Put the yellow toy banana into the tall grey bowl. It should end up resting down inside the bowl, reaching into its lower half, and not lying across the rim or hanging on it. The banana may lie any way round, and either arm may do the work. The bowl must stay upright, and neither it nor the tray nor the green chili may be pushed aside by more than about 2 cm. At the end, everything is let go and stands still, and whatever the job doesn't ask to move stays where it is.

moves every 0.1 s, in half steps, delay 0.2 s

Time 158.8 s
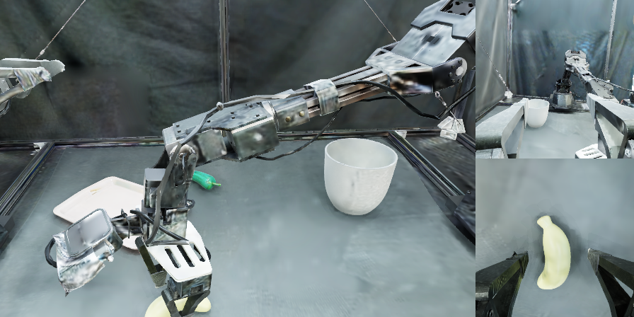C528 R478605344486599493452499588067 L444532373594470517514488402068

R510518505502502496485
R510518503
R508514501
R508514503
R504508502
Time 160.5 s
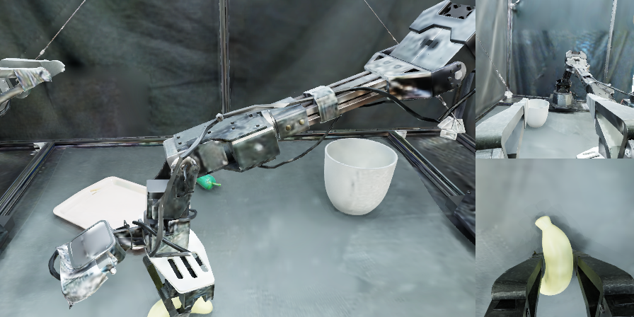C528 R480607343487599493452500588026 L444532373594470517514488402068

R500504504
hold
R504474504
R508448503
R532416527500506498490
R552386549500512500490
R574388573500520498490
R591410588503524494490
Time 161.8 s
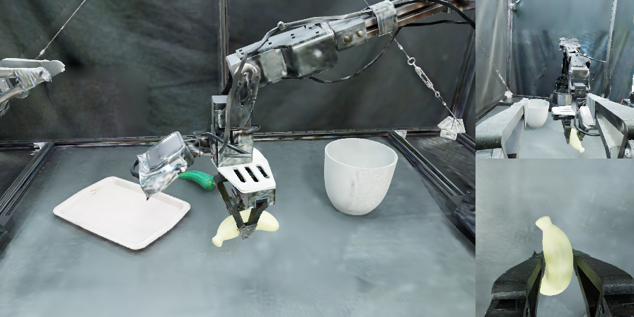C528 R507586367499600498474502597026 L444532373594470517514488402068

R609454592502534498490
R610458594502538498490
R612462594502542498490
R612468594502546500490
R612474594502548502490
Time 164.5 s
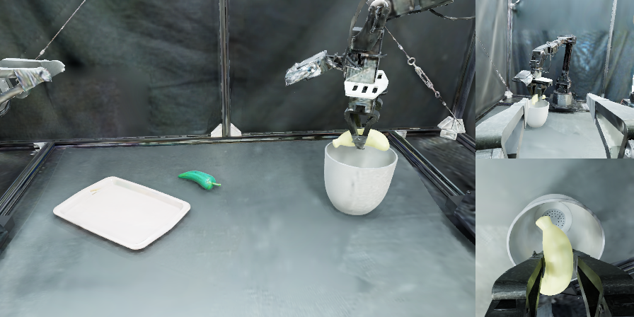C528 R556580408499600501539500592026 L444532373594470517514488402068

R500572498
R502566498
R500552498
R502540498
R502528498
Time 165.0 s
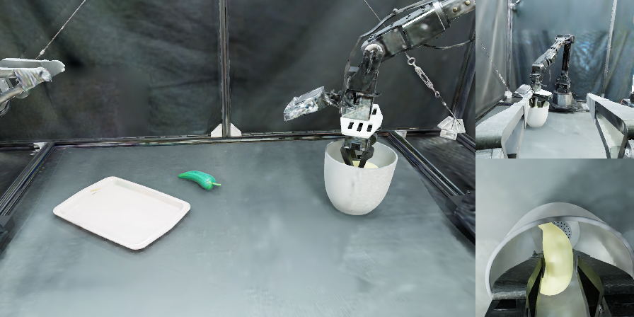C528 R556594408498600501539500592026 L444532373594470517514488402068

R502518498
R502512498
R502508498
R502506498
R502506498
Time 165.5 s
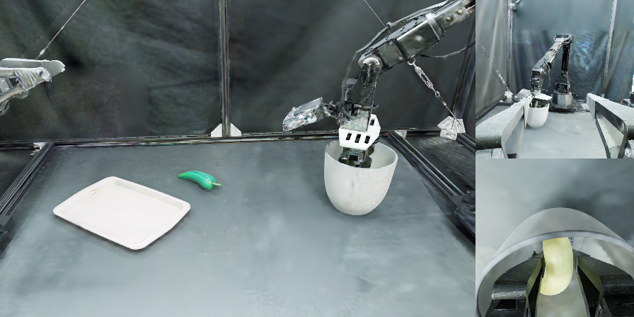C528 R555597408498600501539500592026 L444532373594470517514488402068

R504504498
R502504498
hold
hold
hold
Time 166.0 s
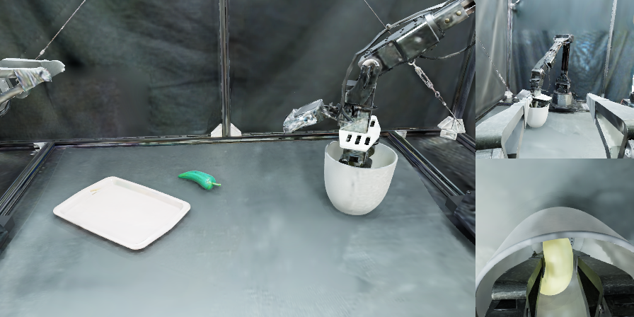C528 R556598408499600501539500592026 L444532373594470517514488402068

hold
hold
R500498502500500500514
R500498500500500500513
R500500500500502500510
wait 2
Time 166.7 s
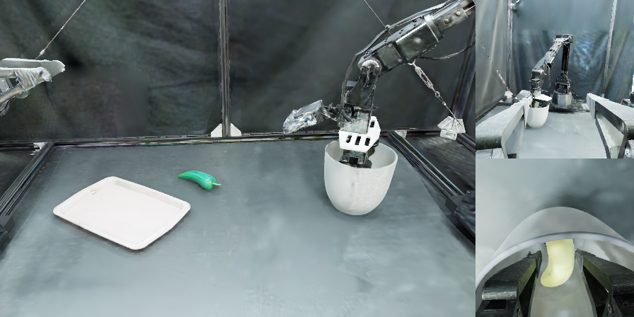C528 R556598407499600501539500592037 L444532373594470517514488402068

hold
R500476500
R500452500
R496414502
R492390505
R490380505502500504530
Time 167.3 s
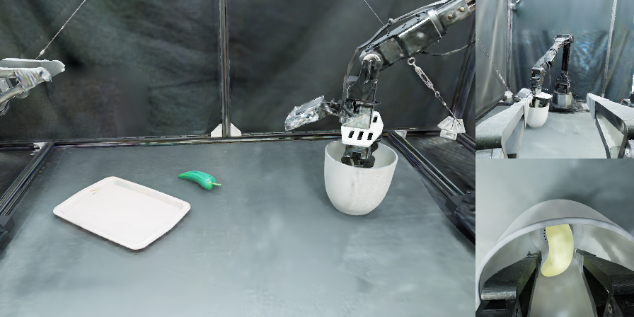C528 R557592407501600500540500592037 L444532373594470517514488402068

R492380503502500504530
R494398503502500502518
R492418501
R492450503
R494472503
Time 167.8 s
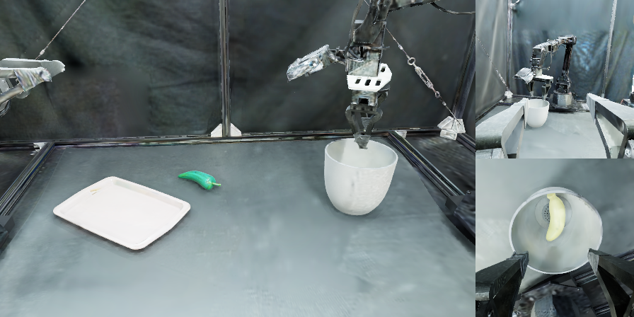C528 R557571407502600500540499592066 L444532373594470517514488402068

R494484503
R492486503
R492488505
R492488505
R494492503
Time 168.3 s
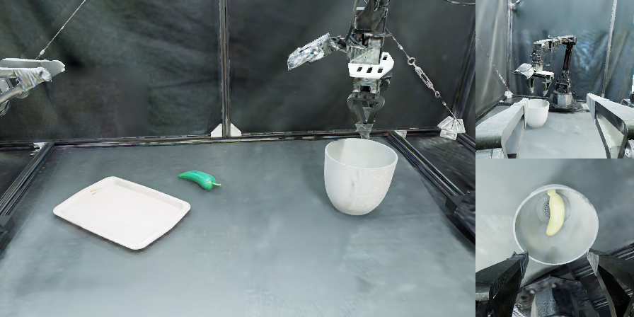C528 R557568407502600500540499592066 L444532373594470517514488402068

R496494502
hold
hold
hold
hold
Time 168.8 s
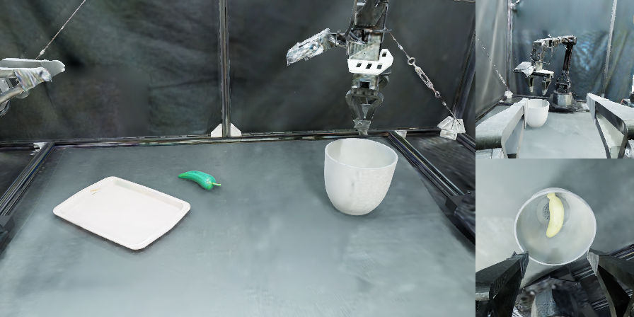C528 R556567408500600501540499592066 L444532373594470517514488402068

hold
hold
hold
hold
hold
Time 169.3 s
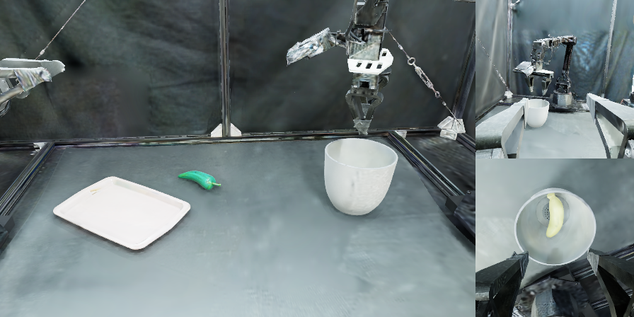C528 R556567408500600501540499592066 L444532373594470517514488402068

hold
hold
hold
hold
hold
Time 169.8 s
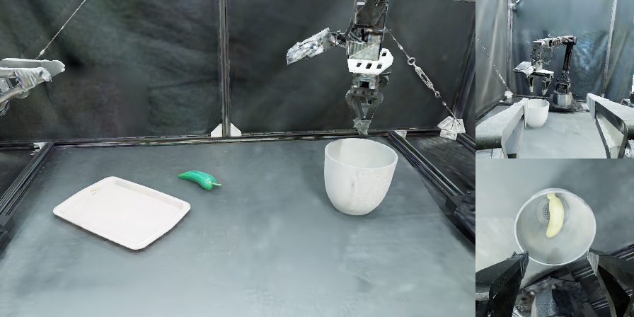C528 R556567408500600501540499592066 L444532373594470517514488402068

done
